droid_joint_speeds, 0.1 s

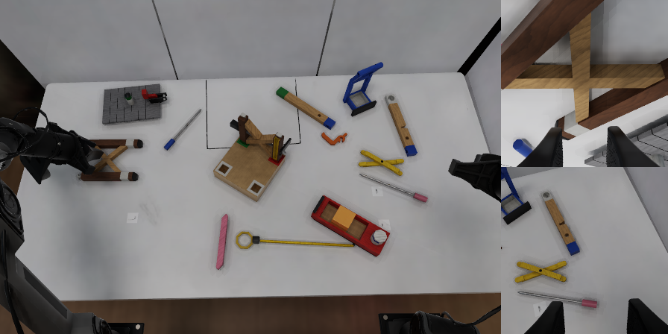R joints -16 49 -55 -1 53 2, 245 -377 322, 66 -22 -71, -30 -95 1, 36. L joints 25 119 -80 -38 51 -84, 430 389 71, 34 -36 -87, 74 67 0, 25. Camera 1 4 861, 43 1 -90, -3 -100 -2

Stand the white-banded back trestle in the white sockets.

[0.04, 0.01, 0.00, -0.04, -0.01, 0.05, 0.63, 0.01, 0.01, -0.01, 0.00, 0.01, 0.00, 0.75]
